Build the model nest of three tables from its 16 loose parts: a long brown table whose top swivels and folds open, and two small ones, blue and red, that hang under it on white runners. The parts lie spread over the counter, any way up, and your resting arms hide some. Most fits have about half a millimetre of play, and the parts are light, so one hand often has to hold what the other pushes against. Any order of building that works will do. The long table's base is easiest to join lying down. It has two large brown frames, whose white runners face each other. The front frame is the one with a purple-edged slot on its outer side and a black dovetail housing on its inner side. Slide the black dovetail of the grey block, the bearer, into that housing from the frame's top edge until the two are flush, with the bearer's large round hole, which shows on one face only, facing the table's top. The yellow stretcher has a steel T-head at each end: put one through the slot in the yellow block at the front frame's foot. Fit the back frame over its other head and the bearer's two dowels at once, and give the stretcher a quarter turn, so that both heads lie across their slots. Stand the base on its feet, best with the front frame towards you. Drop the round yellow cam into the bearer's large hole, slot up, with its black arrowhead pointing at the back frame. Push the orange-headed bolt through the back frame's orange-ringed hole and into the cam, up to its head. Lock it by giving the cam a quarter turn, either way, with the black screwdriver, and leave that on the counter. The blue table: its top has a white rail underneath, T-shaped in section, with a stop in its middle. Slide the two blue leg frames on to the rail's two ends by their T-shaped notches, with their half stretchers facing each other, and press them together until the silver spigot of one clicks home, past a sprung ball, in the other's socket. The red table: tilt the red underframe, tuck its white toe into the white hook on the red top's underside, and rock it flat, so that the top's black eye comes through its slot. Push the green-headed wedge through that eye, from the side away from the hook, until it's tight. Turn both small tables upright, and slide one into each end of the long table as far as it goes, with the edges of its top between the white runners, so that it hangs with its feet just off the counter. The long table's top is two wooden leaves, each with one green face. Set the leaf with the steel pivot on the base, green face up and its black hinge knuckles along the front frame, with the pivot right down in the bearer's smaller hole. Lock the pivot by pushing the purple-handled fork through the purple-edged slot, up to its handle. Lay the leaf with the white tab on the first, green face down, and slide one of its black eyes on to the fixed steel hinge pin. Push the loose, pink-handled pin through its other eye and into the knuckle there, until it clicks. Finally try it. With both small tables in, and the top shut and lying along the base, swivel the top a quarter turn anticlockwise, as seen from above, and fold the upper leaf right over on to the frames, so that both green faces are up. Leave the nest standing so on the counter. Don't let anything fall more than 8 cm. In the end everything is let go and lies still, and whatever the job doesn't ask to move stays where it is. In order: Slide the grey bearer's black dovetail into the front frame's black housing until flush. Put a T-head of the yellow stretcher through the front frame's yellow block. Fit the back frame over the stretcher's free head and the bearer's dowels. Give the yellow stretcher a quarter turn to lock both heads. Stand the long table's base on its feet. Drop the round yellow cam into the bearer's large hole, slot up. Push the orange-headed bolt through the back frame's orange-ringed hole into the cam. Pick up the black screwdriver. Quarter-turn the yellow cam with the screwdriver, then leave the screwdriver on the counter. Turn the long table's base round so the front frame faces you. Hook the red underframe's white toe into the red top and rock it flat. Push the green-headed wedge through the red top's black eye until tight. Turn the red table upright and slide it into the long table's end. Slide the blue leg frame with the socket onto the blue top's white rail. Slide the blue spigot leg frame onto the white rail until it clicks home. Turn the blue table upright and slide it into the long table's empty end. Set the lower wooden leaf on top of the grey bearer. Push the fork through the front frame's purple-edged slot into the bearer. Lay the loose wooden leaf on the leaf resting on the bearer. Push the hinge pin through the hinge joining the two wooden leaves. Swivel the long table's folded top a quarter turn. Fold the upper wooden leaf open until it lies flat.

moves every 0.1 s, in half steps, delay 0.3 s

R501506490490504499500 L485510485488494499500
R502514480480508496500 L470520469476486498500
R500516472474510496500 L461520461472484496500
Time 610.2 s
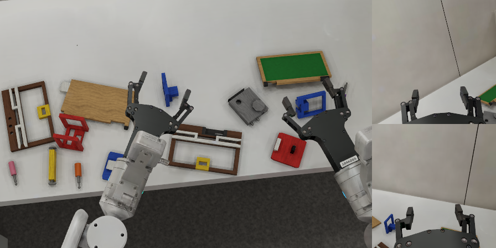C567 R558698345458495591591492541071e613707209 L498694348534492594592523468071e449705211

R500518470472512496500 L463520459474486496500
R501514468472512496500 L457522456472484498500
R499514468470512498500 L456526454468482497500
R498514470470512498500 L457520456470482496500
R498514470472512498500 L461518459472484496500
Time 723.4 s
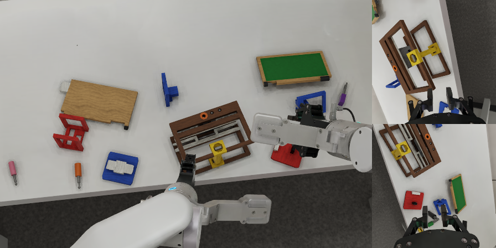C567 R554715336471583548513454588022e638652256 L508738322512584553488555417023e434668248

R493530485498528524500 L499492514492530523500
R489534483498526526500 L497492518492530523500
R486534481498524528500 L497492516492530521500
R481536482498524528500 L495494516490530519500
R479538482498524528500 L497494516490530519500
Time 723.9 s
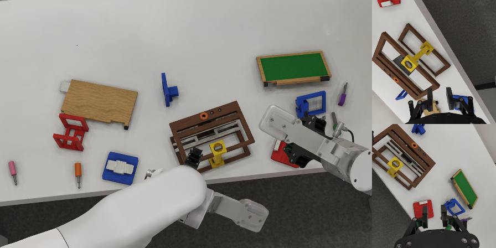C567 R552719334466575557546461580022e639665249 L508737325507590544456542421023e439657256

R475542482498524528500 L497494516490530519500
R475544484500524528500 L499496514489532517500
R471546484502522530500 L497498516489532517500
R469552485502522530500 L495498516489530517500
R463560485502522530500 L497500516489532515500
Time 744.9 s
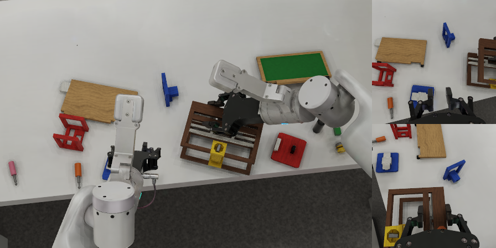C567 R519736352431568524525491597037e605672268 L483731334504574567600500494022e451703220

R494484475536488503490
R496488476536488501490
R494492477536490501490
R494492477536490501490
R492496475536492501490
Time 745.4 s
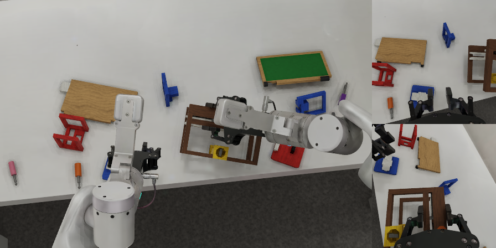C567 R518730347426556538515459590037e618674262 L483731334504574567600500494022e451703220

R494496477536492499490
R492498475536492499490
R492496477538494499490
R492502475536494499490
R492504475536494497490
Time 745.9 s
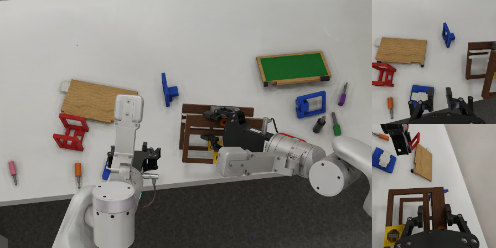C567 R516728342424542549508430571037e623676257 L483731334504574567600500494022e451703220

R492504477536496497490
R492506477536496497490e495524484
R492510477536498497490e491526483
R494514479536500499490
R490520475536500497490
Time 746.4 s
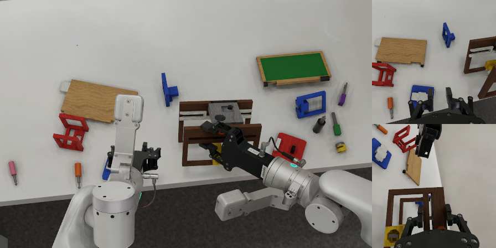C567 R515729337422525558503410543037e624679254 L483731334504574567600500494022e451703220

R490524475535500495490
R492526479524500496490
R493526487514502499490
R495520492510502499490
R495514494508500499490
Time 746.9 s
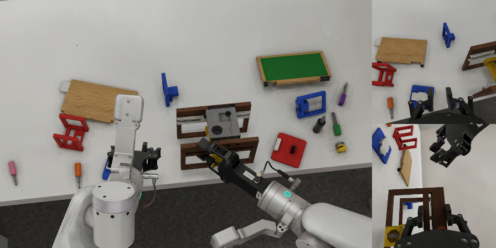C567 R514733332423508563499401511037e621685251 L483731334504574567600500494022e451703220

R496510496508500501490
R494510496508500501490
R495512494506500500490
R496510496506500500490
R496506498
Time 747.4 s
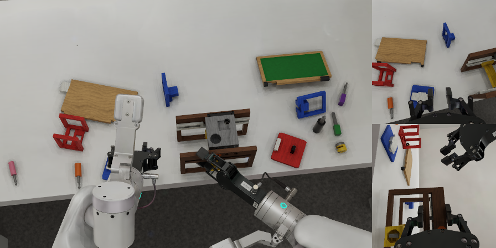C567 R513738330423503564498400502037e617689250 L483731334504574567600500494022e451703220

R496500500
R496494500
R498494500
R498494500
R498496500
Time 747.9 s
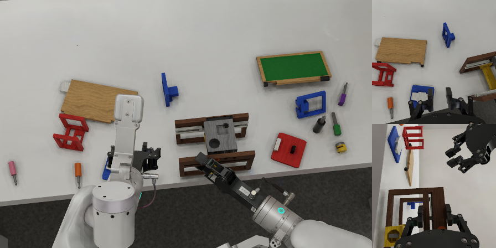C567 R513741329423501564498400499037e615691250 L483731334504574567600500494022e451703220

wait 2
R498504500
R498510500
R500516500502500500490
R500516498
R498514498
R498512498
R500508498
R500506498
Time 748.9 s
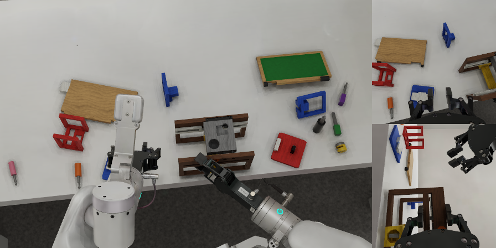C567 R513742329423500564498400497037e613692250 L483731334504574567600500494022e451703220

R500504498
R500504498
R500504498
R500504498
hold
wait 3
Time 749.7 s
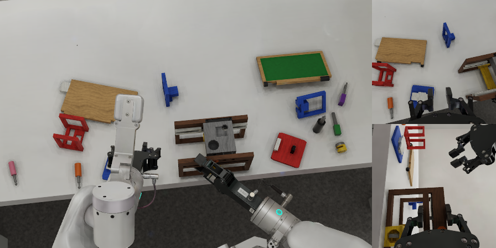C567 R512743329423500564498400497037e612692249 L483731334504574567600500494022e451703220

hold
hold
hold
R500500500500500500514
R500500500500500500514
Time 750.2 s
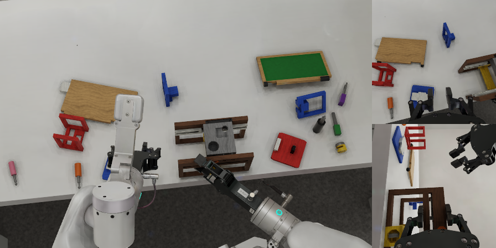C567 R512743329423500564498400497037e612692249 L483731334504574567600500494022e451703220

R500500500500500500512
hold
hold
hold
hold
R506500495
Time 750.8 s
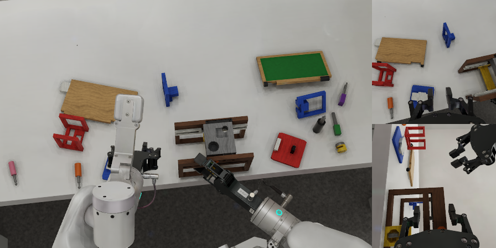C567 R512743329423500564498400497049e612692249 L483731334504574567600500494022e451703220

R513500489
R519500486
R521500486
R519502488
R517500489
R513500491
R513500491
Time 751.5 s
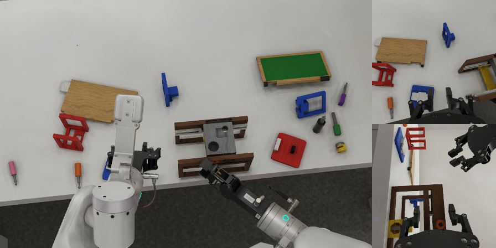C567 R516743326423500564498400498049e615692248 L483731334504574567600500494022e451703220

R513500491
R513500493
R508498497
hold
hold
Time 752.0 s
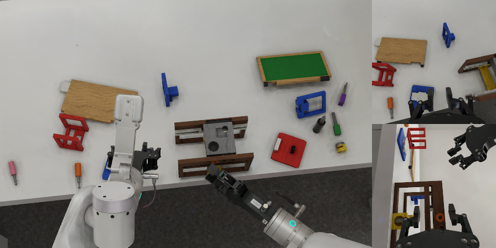C567 R518744324423500564498400498049e618691247 L483731334504574567600500494022e451703220

hold
hold
R528488504491506507480
R555478509481512514480
R553484510483510511487
R550488508483510515500
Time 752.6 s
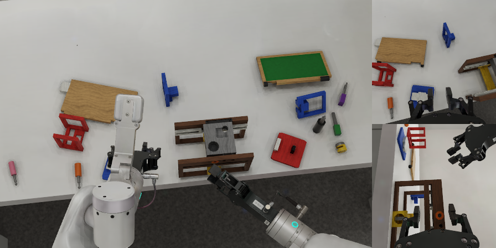C567 R520743323423500564499400499046e620691246 L483731334504574567600500494022e451703220

R555488511478514520500
R561492509476516524500
R559494509476516524500
R556496507476516524500
R555496509478516526500
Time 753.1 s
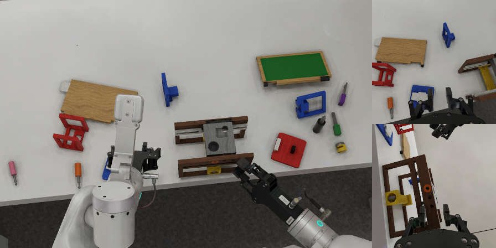C567 R533739326431501572515402516030e628688241 L483731334504574567600500494022e451703220

R556500507478516526500
R556500507480518526500
R554500506482518529500
R553502508481516531500
R553506508482516529500
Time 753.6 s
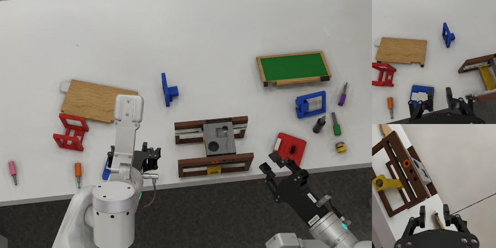C567 R548739328442502582541414531030e634686236 L483731334504574567600500494022e451703220

R555506509484518529500
R554508506485518531500
R554510506485516531500
R557514509487516531500
R557516509487516531500
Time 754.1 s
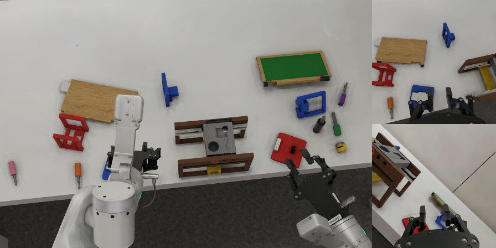C567 R561740330455502589567435535030e636687231 L483731334504574567600500494022e451703220

R557522509487518531500
R555524509489518531500
R557534509491516531500
R554538506494514530500
R536528505496510520500
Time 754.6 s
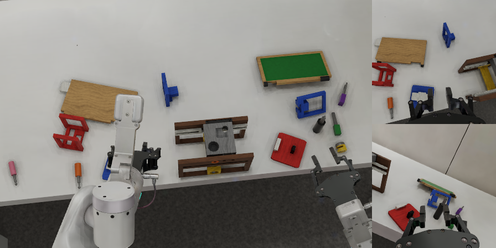C567 R576744332469502595587462530030e636688228 L483731334504574567600500494022e451703220

R524526504497506512500
R522528506499504508500
R520528504500504506500
R514524503500504506500
R512518503500504506500
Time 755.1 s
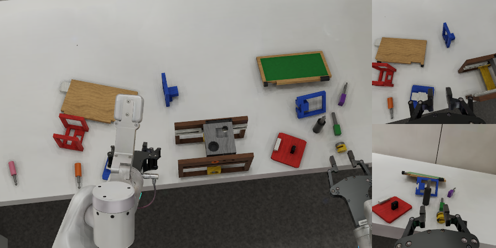C567 R586751334477501597595480523030e633692226 L483731334504574567600500494022e451703220

R510514503
R510512503500502504500
R510510503
R510510503500502504500
R510510503
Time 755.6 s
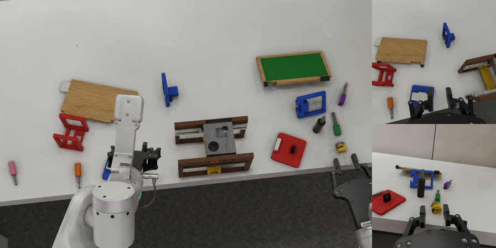C567 R590757334479500598597484521030e629695227 L483731334504574567600500494022e451703220

R506506502e491510491
Re495508492
hold
hold
hold
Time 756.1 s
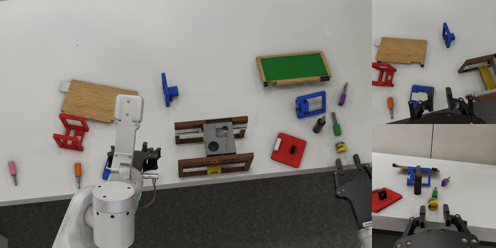C567 R591759334480500598597486520030e627697226 L483731334504574567600500494022e451703220

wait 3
R497500516497500508500
R494502528497500512500
R494496528499498510500
R494494524499498510500
R498494520501500508500
R497494518501500508500
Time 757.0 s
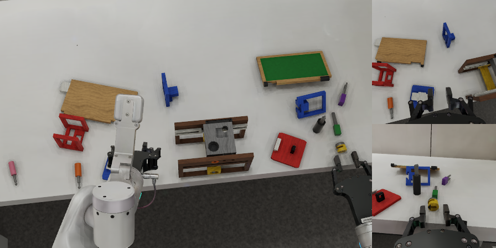C567 R591760337479501598598492521030e625698227 L483731334504574567600500494022e451703220

R497496518499500508500
R497496518500500506500
R499496516
R499496514
R499496508500500500470e492506495
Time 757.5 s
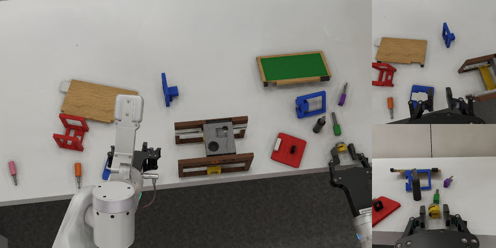C567 R590760341478501598598499522030e622699229 L483731334504574567600500494022e451703220

R500498504500500500470e493506493
R500502498500502502482
R498500500500500500482
R500500500500500500482
hold
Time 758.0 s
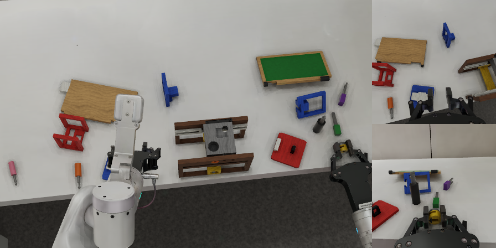C567 R590759344479501598598500521019e622699229 L483731334504574567600500494022e451703220

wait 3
R498476498493498493490
R494452496483498485490
R496454496480496478490
R494472496476494476490
R494482500474492476490
R494482503474492476490
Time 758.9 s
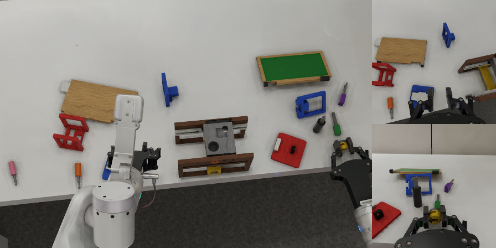C567 R589755343479511597597495522019e630694228 L483731334504574567600500494022e451703220

R496482504476492476490
R494482505476492478490
R494486505476490478490
R492484505476488478490
R494486505474488478490
